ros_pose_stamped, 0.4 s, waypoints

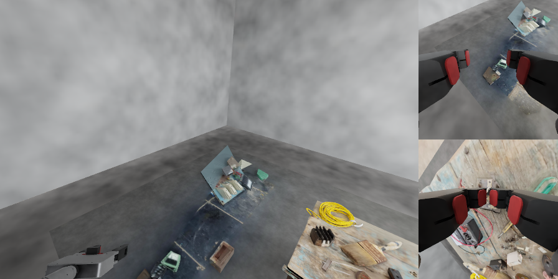R 285 -979 24, 12 -32 -94, -34 88 -34, 3. L 702 437 -8, 74 4 -67, 2 -100 -3, 106. Base. Camera 121 1 824, 92 -2 -40, 0 -100 3
right_pose: {position: {x: 0.2852, y: -0.9787, z: 0.0238}, orientation: {x: -0.179, y: 0.969, z: -0.169, w: 0.030}}
right_gripper: {position: 0.0031}
left_pose: {position: {x: 0.7022, y: 0.4372, z: -0.0082}, orientation: {x: -0.915, y: -0.004, z: -0.404, w: 0.019}}
left_gripper: {position: 0.1060}
base: {forward: 0.0000, left: 0.0000, turn_left: 0.000}

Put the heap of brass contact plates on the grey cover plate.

right_pose: {position: {x: 0.2849, y: -0.9765, z: 0.0248}, orientation: {x: -0.179, y: 0.969, z: -0.169, w: 0.030}}
right_gripper: {position: 0.0065}
left_pose: {position: {x: 0.7021, y: 0.4374, z: -0.0082}, orientation: {x: -0.915, y: -0.004, z: -0.404, w: 0.019}}
